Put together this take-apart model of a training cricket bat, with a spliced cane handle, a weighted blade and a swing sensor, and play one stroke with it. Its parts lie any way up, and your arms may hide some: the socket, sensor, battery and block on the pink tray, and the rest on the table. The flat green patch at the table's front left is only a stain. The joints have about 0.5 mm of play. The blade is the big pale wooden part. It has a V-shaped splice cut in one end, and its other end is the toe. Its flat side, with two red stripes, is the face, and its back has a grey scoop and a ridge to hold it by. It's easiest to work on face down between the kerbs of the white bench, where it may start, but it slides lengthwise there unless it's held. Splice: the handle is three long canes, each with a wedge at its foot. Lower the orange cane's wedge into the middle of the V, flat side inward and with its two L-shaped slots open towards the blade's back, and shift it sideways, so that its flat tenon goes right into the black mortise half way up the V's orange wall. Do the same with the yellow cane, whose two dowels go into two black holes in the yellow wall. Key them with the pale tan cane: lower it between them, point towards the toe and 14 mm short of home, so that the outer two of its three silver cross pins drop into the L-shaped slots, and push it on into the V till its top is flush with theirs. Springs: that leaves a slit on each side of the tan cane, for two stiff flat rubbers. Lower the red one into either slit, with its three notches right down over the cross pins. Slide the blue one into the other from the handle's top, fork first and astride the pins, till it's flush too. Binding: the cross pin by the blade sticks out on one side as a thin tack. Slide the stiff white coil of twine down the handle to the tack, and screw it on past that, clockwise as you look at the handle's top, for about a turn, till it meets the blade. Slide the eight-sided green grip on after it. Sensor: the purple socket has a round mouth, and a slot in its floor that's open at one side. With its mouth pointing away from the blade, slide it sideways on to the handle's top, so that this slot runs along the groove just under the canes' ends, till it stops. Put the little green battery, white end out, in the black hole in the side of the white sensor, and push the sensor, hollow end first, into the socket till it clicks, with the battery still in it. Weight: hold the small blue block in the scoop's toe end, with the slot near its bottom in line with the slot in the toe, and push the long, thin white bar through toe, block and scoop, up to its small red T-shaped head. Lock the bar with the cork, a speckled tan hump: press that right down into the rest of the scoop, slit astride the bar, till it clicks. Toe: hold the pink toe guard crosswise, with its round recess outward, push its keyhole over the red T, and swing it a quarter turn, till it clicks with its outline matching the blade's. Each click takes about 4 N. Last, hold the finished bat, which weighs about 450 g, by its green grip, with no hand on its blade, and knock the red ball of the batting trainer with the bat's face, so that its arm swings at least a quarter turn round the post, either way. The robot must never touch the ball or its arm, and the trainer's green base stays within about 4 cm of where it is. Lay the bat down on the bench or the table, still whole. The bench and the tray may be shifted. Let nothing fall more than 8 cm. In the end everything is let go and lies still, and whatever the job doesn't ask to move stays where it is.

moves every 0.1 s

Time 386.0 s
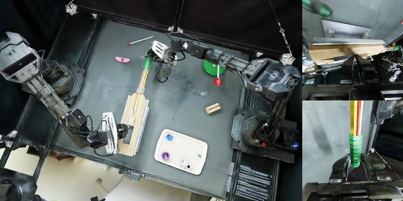C575 R496708356431571514430430515030 L479703276546584529489473596000

R498500494
R498500492
R498500492
R499501494
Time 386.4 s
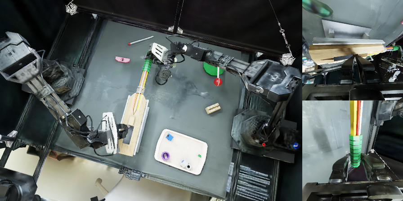C575 R495708353431571513430430515030 L479703276546584529489473596000

R499500493
R499501493
R498500493
R498500493
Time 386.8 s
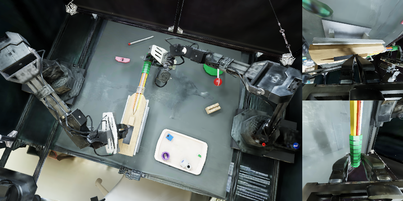C575 R495708351431571513430430515030 L479703276546584529489473596000

R499501492
R499500494
R499500494
R499500493
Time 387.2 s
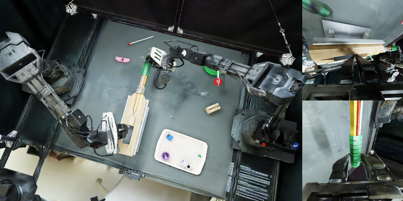C575 R495708348431571513430430515030 L479703276546584529489473596000

R498500493
R498501493
R498501492
R499501493
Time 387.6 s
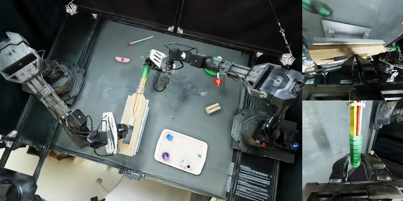C575 R494708346431571513430430515030 L479703276546584529489473596000

R499500493
R499501493
R498501493
R498500493
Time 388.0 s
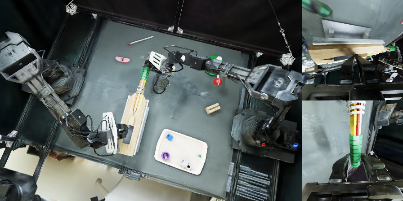C575 R493708343431571514430430515030 L479703276546584529489473596000

R498501492
R499501493
R499501493
R498500492
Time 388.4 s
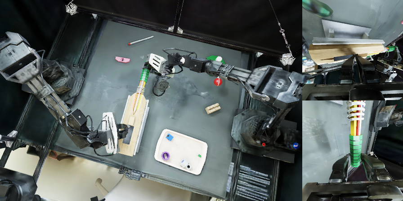C575 R493708341431571514430430515030 L479703276546584529489473596000

R498500493
R498501491
R499501492
R499501494
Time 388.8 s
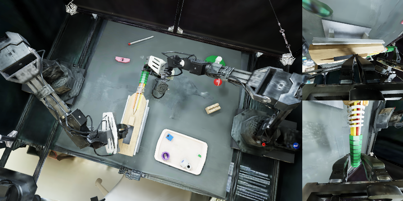C575 R492707339431571514430430515030 L479703276546584529489473596000

R499501494
R499501495
R499501494
R499501494
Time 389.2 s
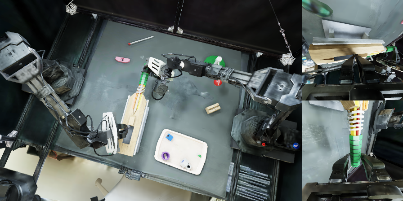C575 R492707337431571514430430516030 L479703276546584529489473596000

R498501494
R498500493
R498501493
R498500494
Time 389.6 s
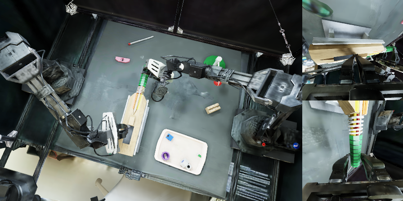C575 R492707335431571514430430515030 L479703276546584529489473596000

R499502494
R498500494
R499501495
R499501495
